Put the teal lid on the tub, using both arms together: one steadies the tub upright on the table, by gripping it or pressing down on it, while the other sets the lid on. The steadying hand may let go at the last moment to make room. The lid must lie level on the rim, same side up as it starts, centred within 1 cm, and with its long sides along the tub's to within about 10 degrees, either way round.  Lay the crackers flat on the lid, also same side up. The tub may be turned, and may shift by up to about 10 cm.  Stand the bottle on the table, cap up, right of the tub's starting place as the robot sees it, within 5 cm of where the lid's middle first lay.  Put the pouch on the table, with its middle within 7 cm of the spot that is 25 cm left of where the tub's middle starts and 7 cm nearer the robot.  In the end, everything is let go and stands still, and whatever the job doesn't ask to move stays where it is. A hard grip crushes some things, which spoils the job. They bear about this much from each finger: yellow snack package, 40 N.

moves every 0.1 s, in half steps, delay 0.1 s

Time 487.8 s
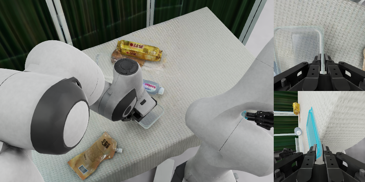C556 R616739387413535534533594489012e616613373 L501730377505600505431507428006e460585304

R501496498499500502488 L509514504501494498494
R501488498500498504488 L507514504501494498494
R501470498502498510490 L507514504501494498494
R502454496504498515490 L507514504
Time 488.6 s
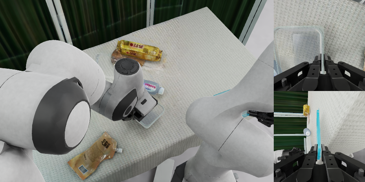C556 R617732388410524537524597494008e618613371 L502730378505600506432507427006e460585305

R499472493496496507492 L504512500
R496480494496496504492 L505512498
R496484494494494504492 L504512497
R496484494494494504492 L504512497
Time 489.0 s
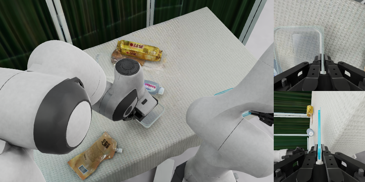C556 R617729387410522537521598495008e618613370 L502730378505600506432508427006e461585305

R497484492494494504492 L504512497
R497484492494496504492 L504512497
R497486492494496504492 L504512497
R497486492494496504492 L504512497
R497486492494496504492 L504512497
R497486492494496504492 L504512497
R497486492495496502492 L504512497
R498488495 L504512497
R499490497 L504512497
R497492496 L504512497
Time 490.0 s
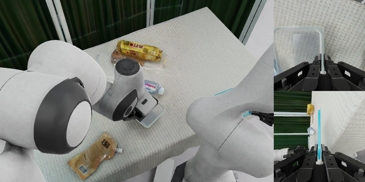C556 R617728387409521536521598494008e618612369 L502730378505600506432508427006e461585305

R497494496 L504512497
R496496498 L504512497
R496496498 L504512497
R496498498 L504512497
R496498498 L504512497
R496498498 L504512497
R496498498 L504512497
R496498498 L504512497
R496498498 L504512497
R496498498 L504512497
L504512497
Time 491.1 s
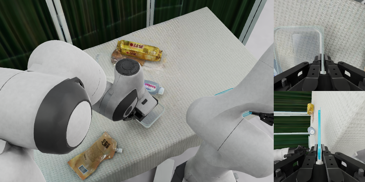C556 R617728387409521535520598493008e618612369 L502730378505600506433508427006e461585305

L504512497
L504512497
L504512497
L504512497
